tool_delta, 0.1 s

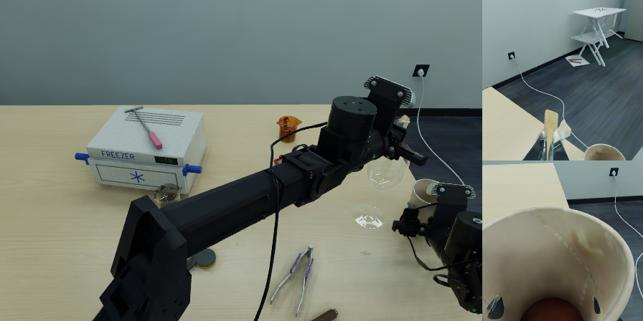R 402 559 491, 12 27 95, 99 0 -13, 63. L 283 346 502, 76 10 64, 64 0 -77, 5. Camera 605, 0 65 76, 100 0 0

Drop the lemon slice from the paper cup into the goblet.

R500500500500500500494 L502499500501501500495
